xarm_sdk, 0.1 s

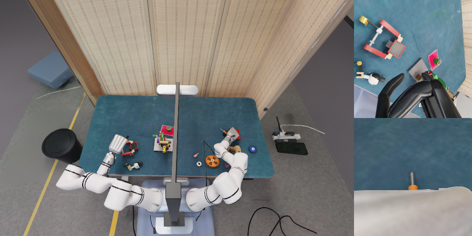R 528 -406 29, 67 43 -60, 59 -80 8, 13, tips -22 99 115, -42 110 144, -35 73 84, -48 74 69, -61 80 56. L 370 324 217, 41 -39 -82, 67 -47 57, 32, tips 28 90 117, 53 121 138, 44 73 82, 57 75 69, 70 80 55. Camera -156 -2 1303, 54 -1 -84, -1 -100 1
right.set_servo_cartesian([528.3, -406.2, 28.7, 172.3, -52.5, 42.3])
right.set_gripper_position(106)
right.move_thumb(-22.0, 98.9, 115.2)
right.move_index(-42.2, 110.1, 143.6)
right.move_middle(-34.9, 73.5, 83.9)
right.move_ring(-47.6, 74.4, 69.1)
right.move_little(-61.5, 80.5, 55.8)
left.set_servo_cartesian([370.3, 323.7, 217.0, 145.4, 4.0, 52.3])
left.set_gripper_position(262)
left.move_thumb(27.8, 90.2, 116.7)
left.move_index(52.5, 120.6, 137.6)
left.move_middle(44.5, 73.2, 82.3)
left.move_ring(57.3, 75.1, 68.6)
left.move_little(69.9, 80.4, 54.5)

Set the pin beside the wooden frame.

right.set_servo_cartesian([524.1, -398.1, 51.1, 170.6, -52.8, 45.7])
right.set_gripper_position(0)
right.move_thumb(-22.0, 98.9, 115.3)
left.set_servo_cartesian([391.3, 297.5, 223.0, 146.1, 9.9, 55.9])
left.set_gripper_position(236)
left.move_thumb(28.2, 89.7, 117.4)
left.move_index(52.6, 120.8, 137.6)
